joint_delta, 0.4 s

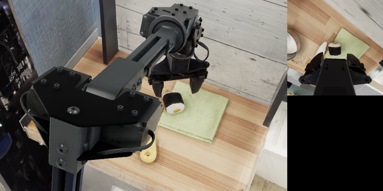R joints 4 24 -1 4 65 -34, 380 28 68, 0 1 -100, 58 -82 -1, 56. Camera -5 -104 606, 52 26 -81, 45 -89 0

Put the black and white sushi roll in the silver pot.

R504514509497477502500
